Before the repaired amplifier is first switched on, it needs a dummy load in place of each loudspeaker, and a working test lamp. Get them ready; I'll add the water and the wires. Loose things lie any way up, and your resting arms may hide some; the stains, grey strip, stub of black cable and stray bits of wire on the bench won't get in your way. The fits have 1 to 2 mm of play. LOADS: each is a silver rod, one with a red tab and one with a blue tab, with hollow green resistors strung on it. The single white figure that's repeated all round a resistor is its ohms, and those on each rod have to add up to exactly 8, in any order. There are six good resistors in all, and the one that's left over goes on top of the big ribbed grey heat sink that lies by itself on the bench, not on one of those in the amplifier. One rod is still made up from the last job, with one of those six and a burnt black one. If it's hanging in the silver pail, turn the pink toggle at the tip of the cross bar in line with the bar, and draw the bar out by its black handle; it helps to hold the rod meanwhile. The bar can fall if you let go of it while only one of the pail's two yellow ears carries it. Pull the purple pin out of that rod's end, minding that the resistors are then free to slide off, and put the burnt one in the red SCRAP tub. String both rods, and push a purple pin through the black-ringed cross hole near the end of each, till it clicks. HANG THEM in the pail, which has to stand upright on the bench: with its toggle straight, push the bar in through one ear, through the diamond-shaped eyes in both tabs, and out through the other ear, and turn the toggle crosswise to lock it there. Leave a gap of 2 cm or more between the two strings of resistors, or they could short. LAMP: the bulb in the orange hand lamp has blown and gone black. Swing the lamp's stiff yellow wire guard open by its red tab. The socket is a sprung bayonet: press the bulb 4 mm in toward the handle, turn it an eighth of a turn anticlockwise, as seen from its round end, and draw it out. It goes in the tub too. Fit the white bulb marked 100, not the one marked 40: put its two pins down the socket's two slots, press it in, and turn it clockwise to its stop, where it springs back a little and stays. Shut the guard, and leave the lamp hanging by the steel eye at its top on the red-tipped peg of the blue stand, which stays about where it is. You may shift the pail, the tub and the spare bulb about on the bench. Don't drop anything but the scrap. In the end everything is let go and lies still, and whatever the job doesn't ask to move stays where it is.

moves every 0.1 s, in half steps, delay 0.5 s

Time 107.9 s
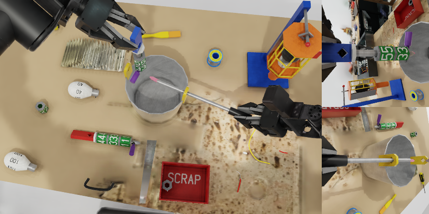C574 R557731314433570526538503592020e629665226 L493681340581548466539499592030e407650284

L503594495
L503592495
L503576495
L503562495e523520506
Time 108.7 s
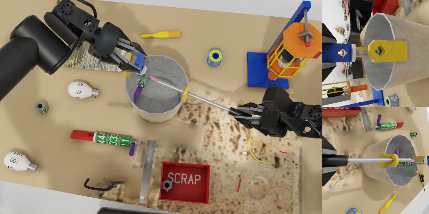C574 R557731314433570526538503592020e629665226 L493713341581548466539499592030e413665284

L502506498
L504506497
L503506495
L501506496
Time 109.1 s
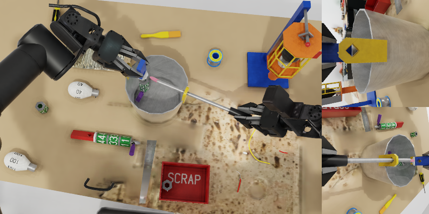C574 R557731314433570526538503592020e629665226 L493724340581548466539500592030e417669285

L501506496
L501506496
L502504498
L502504498
L502504498
L502504498
L502504498
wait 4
L507500497
L513500495
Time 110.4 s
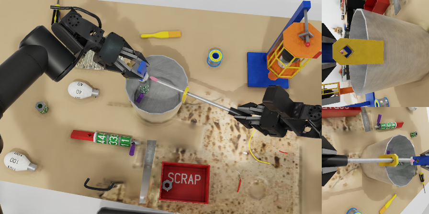C574 R557731314433570526538503592020e629665226 L493725340581549466539500592030e417670285

L517498493
L517496493500500498490
L519496492
L519496492
L520496490
L522496490
L522496490
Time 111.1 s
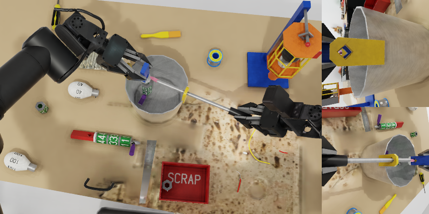C574 R557731314433570526538503592020e629665226 L496726339581548466539501592030e418670285

L524496487
L528496486
L530496486
L536498485
